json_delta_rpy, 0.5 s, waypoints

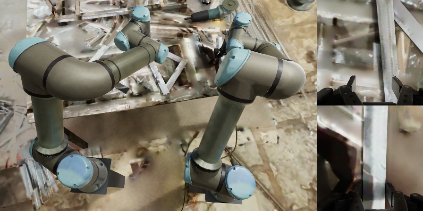R 686 -340 12, 0 0 -100, 4 -100 0, 45. L 621 111 71, -1 0 -100, 35 -94 0, 65. Camera -47 -3 1017, 38 2 -92, 6 -100 1

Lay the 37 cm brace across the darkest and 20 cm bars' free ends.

{"right": {"position": {"x": -2.6, "y": 39.9, "z": 40.0}, "rotation": {"roll": 0.0, "pitch": 0.1, "yaw": 0.0}, "grip": 0.00}, "left": {"position": {"x": -29.6, "y": 148.4, "z": 10.0}, "rotation": {"roll": 0.0, "pitch": 0.0, "yaw": -32.2}}}
